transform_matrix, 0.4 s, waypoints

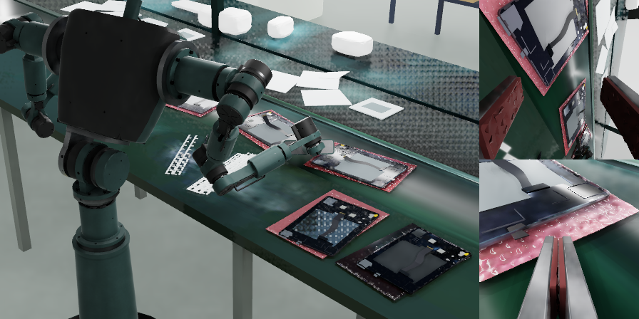R 689 -293 6, 73 53 -44, 58 -81 0, 0. L 683 270 128, 67 -46 -58, 47 -34 81, 50. Base. Head 0 62. Camera -1294 -1282 1126, 75 46 -47, 52 -85 0
right matrix: 0.356 0.584 0.730 0.689 0.251 -0.812 0.527 -0.293 0.900 -0.005 -0.435 0.006; gripper: 0.000
left matrix: 0.574 0.472 0.670 0.683 0.819 -0.338 -0.464 0.270 0.008 0.814 -0.580 0.128; gripper: 0.050
base: 0.000 0.000 0.000
head: 0.000 1.082

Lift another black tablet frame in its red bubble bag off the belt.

right matrix: 0.356 0.584 0.729 0.700 0.251 -0.812 0.527 -0.289 0.900 -0.005 -0.436 0.007
base: 0.000 0.000 0.001
head: 0.000 1.084
